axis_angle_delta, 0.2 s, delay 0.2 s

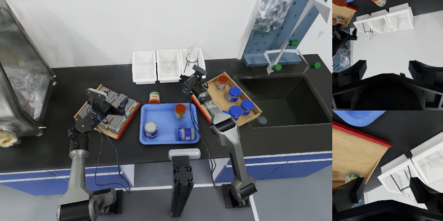R 575 -148 161, 62 -16 -77, 51 83 25, 83. L 353 233 351, 87 -39 -31, 41 91 0, 83. Camera -174 33 1032, 55 -2 -83, -5 -100 -1

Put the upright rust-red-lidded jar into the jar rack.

right position: -3.9 3.0 -0.5; rotation: -0.60 -0.15 -0.78 7.8; gripper: 8.5
left position: 0.0 0.0 0.0; gripper: 8.4
